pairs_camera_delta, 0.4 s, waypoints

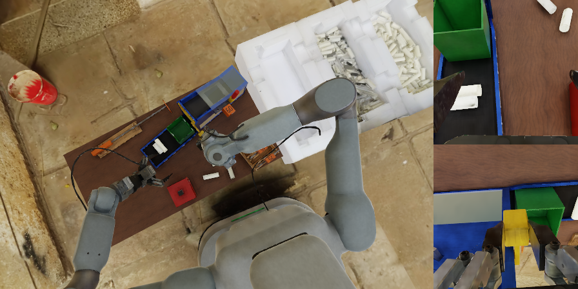R -54 -35 1142, -22 -17 96, -76 65 -6, 24. L -217 81 1200, 63 -40 67, 58 82 -5, 100. Camera 1493, 0 -9 -100

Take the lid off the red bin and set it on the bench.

R: position x=+0 y=+0 z=+0 grip=-24 | L: position x=+14 y=+46 z=-26 rotation rx=-4.0 ry=-6.5 rz=+3.9 grip=+1
